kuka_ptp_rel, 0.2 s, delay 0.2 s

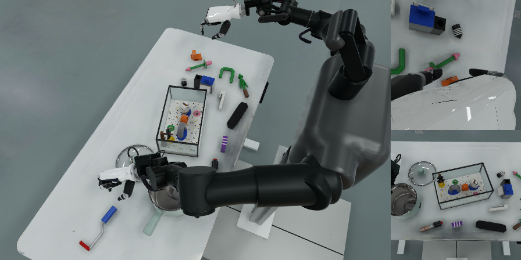R joints 22 -48 75 80 -115 19 13, 485 -347 203, 28 44 -85, 90 20 39, 37, tips -29 95 192, -31 166 205, -32 117 142, -51 122 141, -69 129 139. L joints -81 24 37 -60 85 -7 33, 523 370 67, 10 54 -83, 96 -26 -6, 41, tips 11 93 200, 12 164 210, 20 115 147, 38 118 146, 56 125 146. Camera 148 525 1002, 21 -46 -86, -91 -41 0

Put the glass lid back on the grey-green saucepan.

R: GRIP(39.8)
L: PTP_REL {A1 -1.71, A2 -0.02, A3 -0.94, A4 -1.36, A5 0.08, A6 0.62, A7 -3.79}
L: GRIP(49.2)
